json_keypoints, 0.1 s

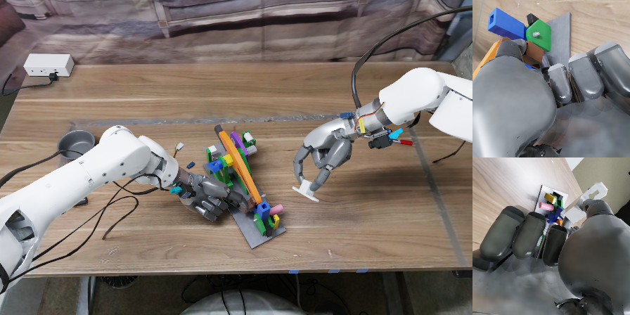R 430 -135 203, -69 25 -67, -71 -36 60, 21, tips -41 -146 235, -40 -180 235, -14 -141 137, 7 -140 130, 21 -146 122. L 449 -1 68, -54 -82 -18, 16 11 -98, 25, tips -58 153 218, -59 188 219, -25 149 131, -6 151 126, 10 156 118. Camera 37 28 877, 57 -1 -82, -3 -100 0
{"right": {"points": [512.9, -165.5, 283.6, 444.2, -127.6, 190.5, 415.1, -142.4, 215.0], "thumb": [-40.5, -146.0, 234.6], "index": [-39.9, -179.7, 235.1], "middle": [-13.6, -141.1, 136.8], "ring": [7.0, -139.8, 130.2], "little": [20.8, -146.3, 122.0]}, "left": {"points": [513.8, 97.0, 89.3, 452.1, 1.1, 45.6, 445.1, -4.0, 89.6], "thumb": [-58.1, 153.3, 218.3], "index": [-59.4, 188.5, 219.2], "middle": [-24.9, 149.4, 130.6], "ring": [-5.8, 150.9, 125.7], "little": [10.2, 155.9, 118.1]}}

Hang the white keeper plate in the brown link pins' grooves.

{"right": {"points": [531.6, -184.4, 268.5, 449.4, -141.3, 191.7, 436.0, -147.2, 205.3], "thumb": [-40.6, -145.9, 234.6], "index": [-39.7, -179.1, 235.0], "middle": [-13.6, -141.1, 136.7], "ring": [7.0, -139.8, 130.1], "little": [20.8, -146.2, 122.1]}, "left": {"points": [513.8, 97.0, 89.3, 450.2, -0.3, 57.6, 447.0, -2.6, 77.6], "thumb": [-58.3, 153.1, 218.4], "index": [-59.2, 187.9, 219.1]}}
